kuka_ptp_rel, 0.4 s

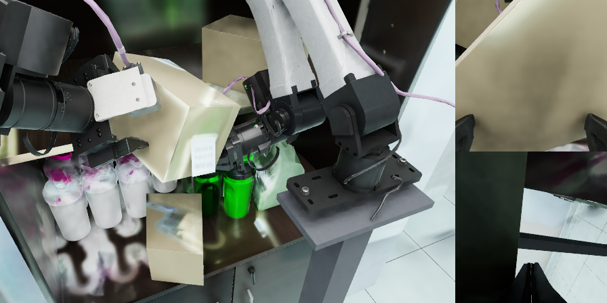R joints 9 140 15 77 -69 25, 195 -122 418, 9 96 -26, 30 -28 -91, 0. L joints -63 87 27 28 -3 46, 182 -31 539, 43 -73 -53, -77 0 -64, 85. Camera -287 29 830, 72 -33 -61, -40 -92 3

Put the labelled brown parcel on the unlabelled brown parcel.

R: PTP_REL {A1 1.84, A2 4.40, A3 1.68, A4 -1.10, A5 7.91, A6 -1.05}
L: PTP_REL {A1 -3.87, A2 -0.43, A3 -2.14, A4 4.23, A5 -2.56, A6 -1.22}
L: GRIP(84.5)
